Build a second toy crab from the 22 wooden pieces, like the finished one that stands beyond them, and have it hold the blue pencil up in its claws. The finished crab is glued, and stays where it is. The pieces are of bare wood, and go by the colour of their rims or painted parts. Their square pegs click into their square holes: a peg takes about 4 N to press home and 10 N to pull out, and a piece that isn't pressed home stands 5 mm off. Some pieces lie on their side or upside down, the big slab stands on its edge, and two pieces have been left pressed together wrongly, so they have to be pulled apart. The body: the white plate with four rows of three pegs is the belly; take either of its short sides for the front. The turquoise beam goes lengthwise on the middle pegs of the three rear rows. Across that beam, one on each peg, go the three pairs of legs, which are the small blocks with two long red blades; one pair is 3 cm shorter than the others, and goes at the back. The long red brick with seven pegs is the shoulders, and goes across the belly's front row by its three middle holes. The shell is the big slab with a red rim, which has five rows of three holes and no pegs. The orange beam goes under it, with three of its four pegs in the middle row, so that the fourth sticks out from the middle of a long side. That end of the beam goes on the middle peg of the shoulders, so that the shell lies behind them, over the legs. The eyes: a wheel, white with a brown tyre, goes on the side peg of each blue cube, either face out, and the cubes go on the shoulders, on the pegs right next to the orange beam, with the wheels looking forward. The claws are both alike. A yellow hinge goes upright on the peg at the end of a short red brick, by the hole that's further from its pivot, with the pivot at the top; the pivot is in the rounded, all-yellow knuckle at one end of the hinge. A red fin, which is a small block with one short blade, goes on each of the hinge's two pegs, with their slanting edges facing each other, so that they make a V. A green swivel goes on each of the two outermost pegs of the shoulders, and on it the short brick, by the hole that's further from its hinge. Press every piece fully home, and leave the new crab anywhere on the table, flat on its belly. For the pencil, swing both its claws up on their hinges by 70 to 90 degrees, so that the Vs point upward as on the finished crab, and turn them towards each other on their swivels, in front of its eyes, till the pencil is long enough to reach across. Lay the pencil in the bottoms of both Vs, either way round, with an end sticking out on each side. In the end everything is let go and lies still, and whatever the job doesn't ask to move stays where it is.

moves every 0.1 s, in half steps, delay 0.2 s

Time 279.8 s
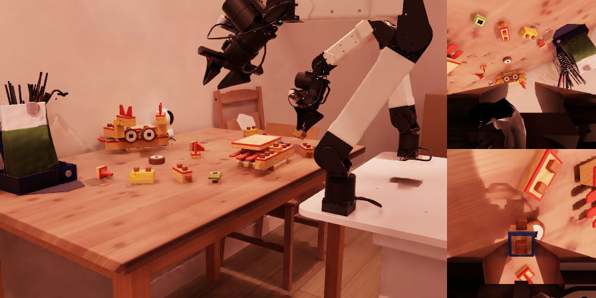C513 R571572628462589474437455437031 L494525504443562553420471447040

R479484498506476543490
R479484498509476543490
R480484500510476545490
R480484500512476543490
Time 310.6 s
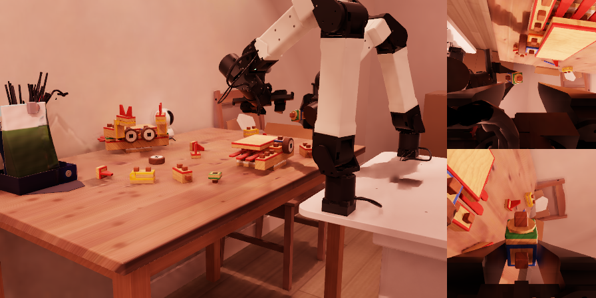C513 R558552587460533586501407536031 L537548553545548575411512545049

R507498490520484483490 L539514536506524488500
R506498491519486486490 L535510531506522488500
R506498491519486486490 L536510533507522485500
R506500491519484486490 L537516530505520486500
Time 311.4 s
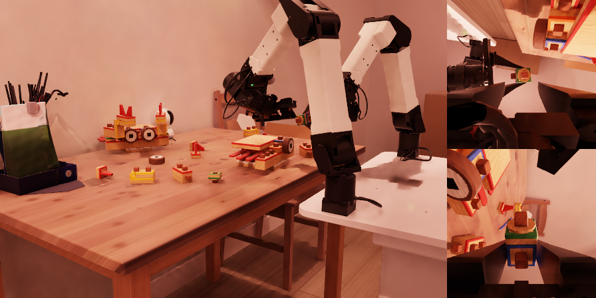C513 R561554583450524583480403516031 L548553566568536564427520566049

R502504496513494491490 L518506512502506496500
R502502496513494493490 L514504509501506494500
R503500498513494493490 L511504509500506493500
R503500498510494493490 L514506509500506493500
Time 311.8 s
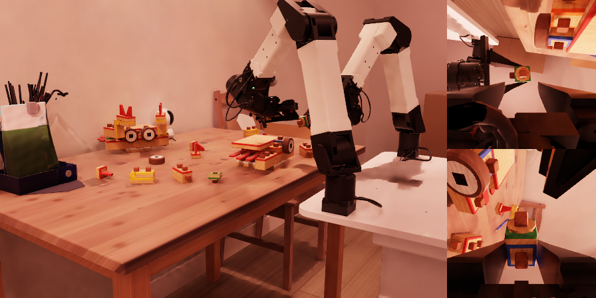C513 R562555581448521583476403509031 L552555569571533561431519570049

R503500498510494493490 L516506508501504494500
R502500499508496494490 L511504505
R500496500506498498490 L506502501
R498496501506498498490 L503504498
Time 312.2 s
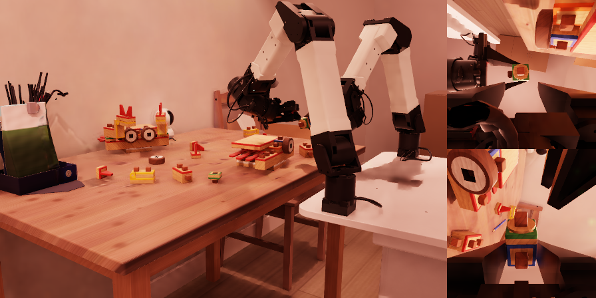C513 R563556581446520582473404506031 L553555571573532560433520571049

R498496501506498498490 L503504498
R498498501506498498490 L503502498
hold
hold
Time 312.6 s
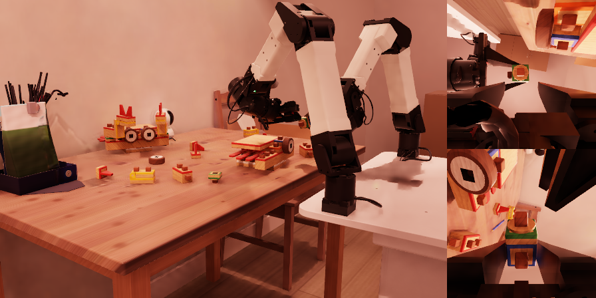C513 R563556581446519582473404504031 L554555571574531560433520571049

hold
hold
hold
L513506511498502501500
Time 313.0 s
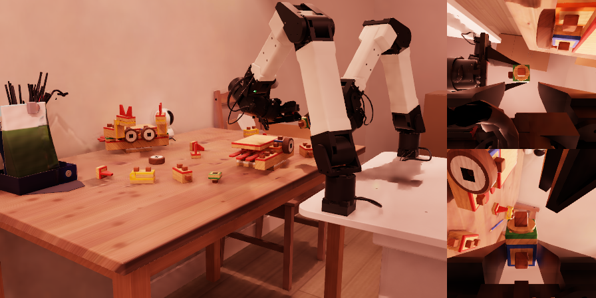C513 R563556581445518582472404503031 L554555571574531560433521571049

L523510518
L524512522
L511508519
L509508516
L508508514
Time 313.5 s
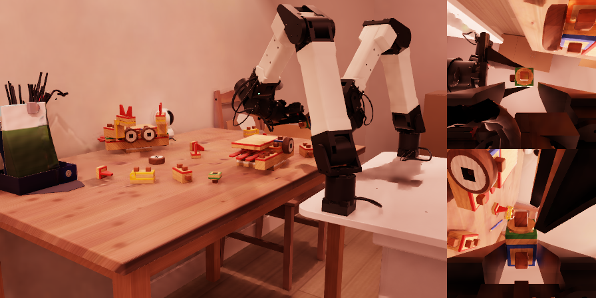C513 R563556581445518582472404503031 L558557573575531558435522573049

L507508513
L505508514
L503506510
L504506509
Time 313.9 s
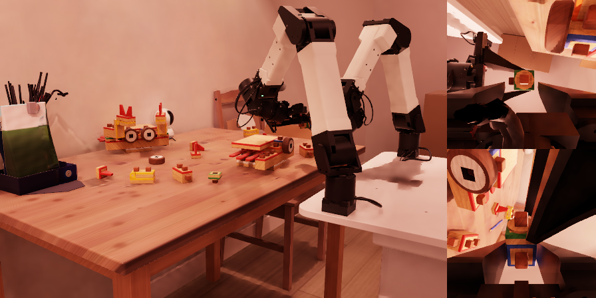C513 R563556581445518582472404503031 L561558575575531558435522572049

L503506510
L501506509
L497504507
L496502505500498503469
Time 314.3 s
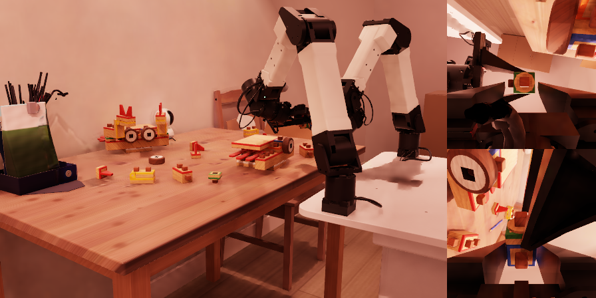C513 R563556581445518582472404503031 L562559576575531558435522573049

L496502505500498503469
L495502504500498503483
L500502500498500501489
L500502500498500501489
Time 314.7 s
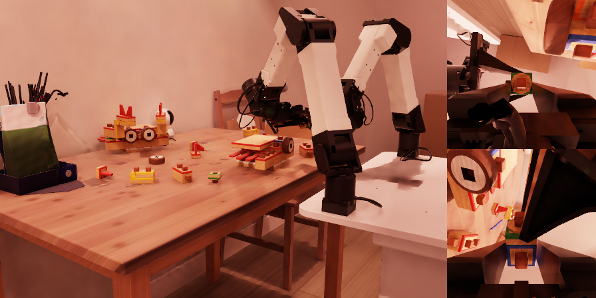C513 R563556581445518582472404503031 L562559577574532559434522572031

L500502500501500502489
hold
hold
hold
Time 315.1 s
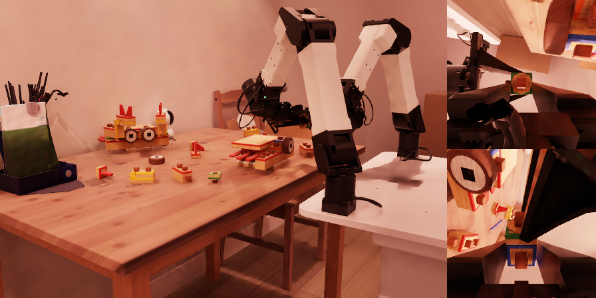C513 R563556581445518582472404503031 L562559577574532559434522572031

hold
R509502509503502493490 L489512495494496502490
R515504517503504488490 L480522492488492501490
R515504517503504488490 L481520494488492501490
R517506520504506485490 L477526492486490501490
R520508525504508482490 L470532489484488502490
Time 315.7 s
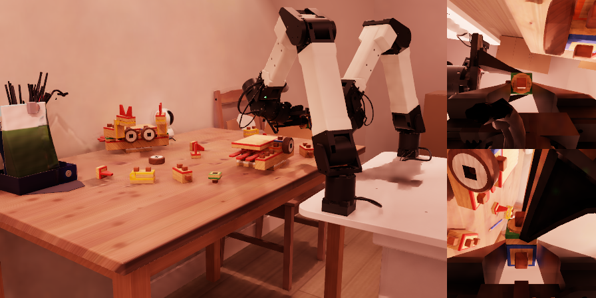C513 R563556581445518582471404501031 L562559577574532559434522572031

R523508528505508479490 L466536487481486501490
R527508530505510479490 L463540487480484502490
R526508533504510478490 L459544485477484502490
R527508534505510476490 L457546484477482502490
